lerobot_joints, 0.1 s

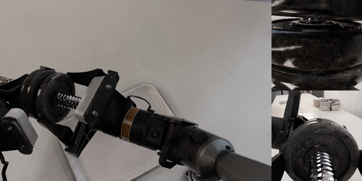R joints 35 113 -62 -44 -48 27, 313 143 182, 28 95 -15, 96 -28 0, 93. L joints -5 84 -15 22 -54 62, 346 216 160, 91 -33 -25, -32 -18 -93, 23. Camera 92 -18 647, 48 5 -88, 11 -99 0
{"right_j1.pos": 35.1, "right_j2.pos": 113.3, "right_j3.pos": -62.2, "right_j4.pos": -43.8, "right_j5.pos": -48.2, "right_j6.pos": 26.8, "right_grip.pos": 94, "left_j1.pos": -5.1, "left_j2.pos": 84.4, "left_j3.pos": -15.1, "left_j4.pos": 22.0, "left_j5.pos": -54.3, "left_j6.pos": 61.5, "left_grip.pos": 23}

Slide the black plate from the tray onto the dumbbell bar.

{"right_j1.pos": 34.8, "right_j2.pos": 114.1, "right_j3.pos": -62.1, "right_j4.pos": -44.7, "right_j5.pos": -48.5, "right_j6.pos": 27.2, "right_grip.pos": 70, "left_j1.pos": -5.0, "left_j2.pos": 83.9, "left_j3.pos": -15.1, "left_j4.pos": 22.3, "left_j5.pos": -56.8, "left_j6.pos": 60.8, "left_grip.pos": 0}
